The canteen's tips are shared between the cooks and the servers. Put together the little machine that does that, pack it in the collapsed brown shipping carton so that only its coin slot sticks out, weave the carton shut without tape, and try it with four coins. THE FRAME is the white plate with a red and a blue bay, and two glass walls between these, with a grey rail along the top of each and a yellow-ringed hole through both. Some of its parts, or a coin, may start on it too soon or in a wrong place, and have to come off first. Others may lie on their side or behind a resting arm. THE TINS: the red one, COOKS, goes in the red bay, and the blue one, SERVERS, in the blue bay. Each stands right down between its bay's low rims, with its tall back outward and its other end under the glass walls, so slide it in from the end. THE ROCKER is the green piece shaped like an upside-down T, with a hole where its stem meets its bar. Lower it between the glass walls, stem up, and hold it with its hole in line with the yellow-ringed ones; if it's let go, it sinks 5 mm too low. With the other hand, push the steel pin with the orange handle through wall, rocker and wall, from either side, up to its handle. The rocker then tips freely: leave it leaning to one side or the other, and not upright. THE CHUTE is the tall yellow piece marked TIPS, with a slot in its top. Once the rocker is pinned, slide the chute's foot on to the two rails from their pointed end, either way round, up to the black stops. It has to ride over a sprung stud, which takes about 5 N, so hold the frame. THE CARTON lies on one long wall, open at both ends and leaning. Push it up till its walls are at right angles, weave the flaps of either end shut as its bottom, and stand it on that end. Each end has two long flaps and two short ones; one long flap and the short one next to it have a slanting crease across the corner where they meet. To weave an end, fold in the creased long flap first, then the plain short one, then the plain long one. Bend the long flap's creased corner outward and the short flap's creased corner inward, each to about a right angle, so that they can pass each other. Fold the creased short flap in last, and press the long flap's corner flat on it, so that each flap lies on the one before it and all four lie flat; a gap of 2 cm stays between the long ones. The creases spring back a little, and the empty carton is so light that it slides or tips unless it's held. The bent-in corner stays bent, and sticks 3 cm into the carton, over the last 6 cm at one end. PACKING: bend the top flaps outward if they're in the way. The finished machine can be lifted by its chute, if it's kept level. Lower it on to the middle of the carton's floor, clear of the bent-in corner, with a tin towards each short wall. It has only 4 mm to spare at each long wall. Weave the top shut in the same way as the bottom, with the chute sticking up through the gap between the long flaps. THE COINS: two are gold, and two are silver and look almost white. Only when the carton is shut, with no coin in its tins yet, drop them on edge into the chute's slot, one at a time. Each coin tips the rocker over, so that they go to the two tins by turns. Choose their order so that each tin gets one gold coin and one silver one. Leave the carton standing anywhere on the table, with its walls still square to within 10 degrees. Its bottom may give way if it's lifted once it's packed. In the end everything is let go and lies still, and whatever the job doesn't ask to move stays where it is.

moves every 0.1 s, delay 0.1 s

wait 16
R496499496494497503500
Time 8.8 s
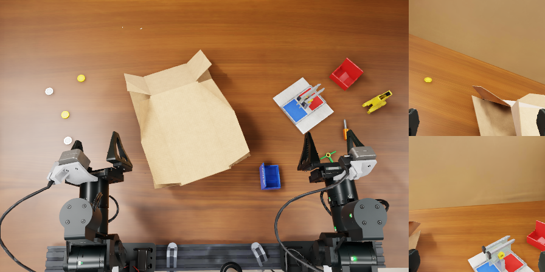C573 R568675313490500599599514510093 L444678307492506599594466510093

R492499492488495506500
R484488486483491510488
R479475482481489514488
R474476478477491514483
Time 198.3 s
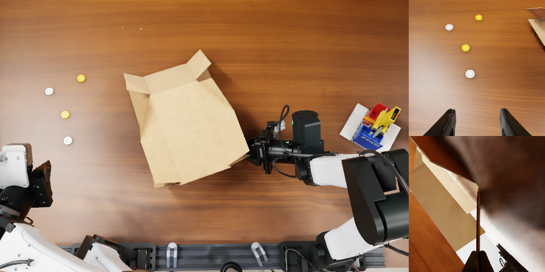C573 R519713313410541516522573435003 L415677293498565576600500503036

R496484515482501492500
R495488516481501491500
R494491516480501490500
R494495516478501489500
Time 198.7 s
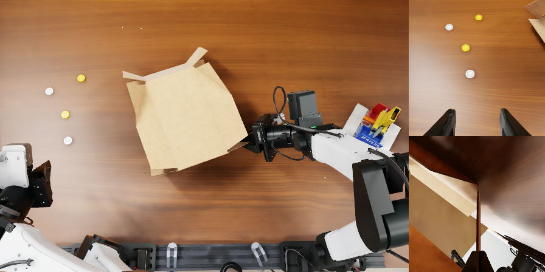C573 R519708316413549505526555420003 L415677293498565576600500503036

R494499516477501488500
R494500516477501488500
R494500516477501488500
R495502516477501488500
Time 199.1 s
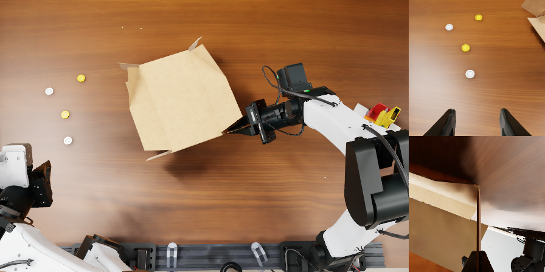C573 R517705322419558488532525409003 L415677293498565576600500503036

R495503515477501488500
R496500511483501490500
R497496507488501492500
R501487498497501496500
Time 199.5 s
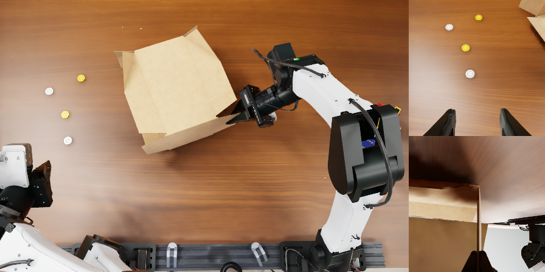C573 R515704326424560475533504406003 L415677293498565576600500503036

R505482493503501498500
R519491485503501499500
R533497479502502499500
R543503477501502499500
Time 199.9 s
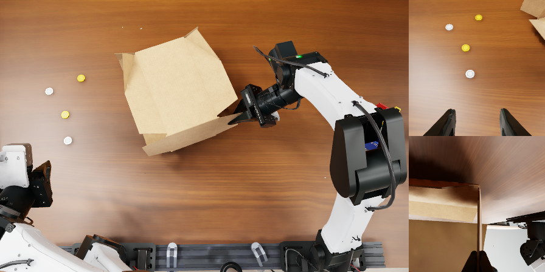C573 R518701324425562475533501405003 L415677293498565576600500503036

R548504476500501499500
R541504477
R535505480500498498500
R521511486498497496500
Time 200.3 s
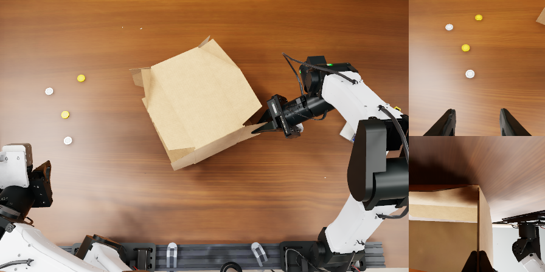C573 R531703320424560477529500404003 L415677293498565576600500503036

R511517491495497495500
R504515492494498496500
R503513492493498496500
R503508493495499496500
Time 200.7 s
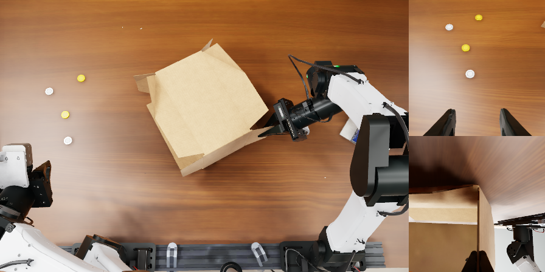C573 R535705318424561476530499405003 L415677293498565576600500503036

R503507494495499496500
R503506494495499496500
R503506494495499496500
R503506494495499496500
R503506494495500496500
R503506494495500496500
R503505494495500496500
R503505494495500496500
R503505494495500496500
R503505494495500496500
R503505494495500496500
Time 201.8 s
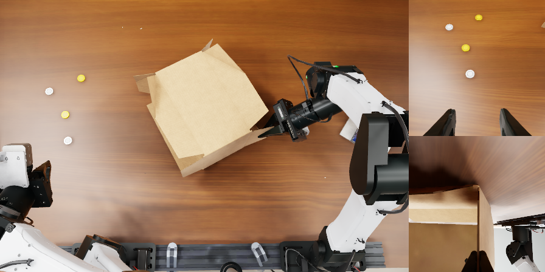C573 R535706318425561475531499405003 L415677293498565576600500503036

R503505494495500496500
R502505496496500497500
R501504497497500498500
R501503498
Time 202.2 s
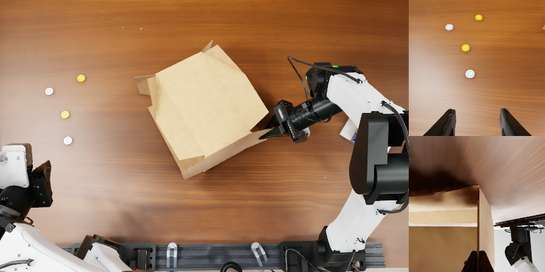C573 R536707317426562474531497405003 L415677293498565576600500503036

R501503498
R501503498
R501503498
R501502498
R501502498
R501502498
R501502499
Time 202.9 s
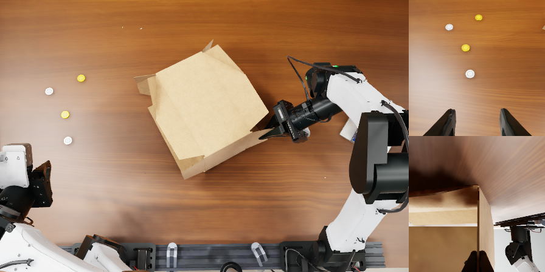C573 R536707317426561473531496405003 L415677293498565576600500503036

R501502499
R501502498
R501502498499500499529
R500502498499500499529
R499501500500500500517
hold
R499498501
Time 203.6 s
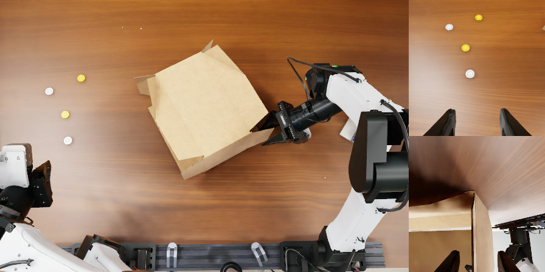C573 R537708316428563472531492405031 L415677293498565576600500503036

R498497501
R503482505505500502500 L504496513500507500500
R508466508507500502500 L509492526500513500500
R518461515509499502500 L519494544500522498491
